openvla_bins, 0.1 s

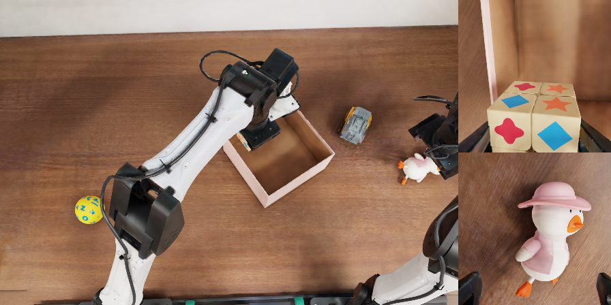R 456 2 856, 18 26 95, 46 83 -31, 83. L 51 -49 827, 6 19 98, 55 81 -19, 53. Camera 901, -1 -37 -93

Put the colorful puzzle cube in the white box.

128 131 136 129 128 128 210 128 133 139 126 127 127 97
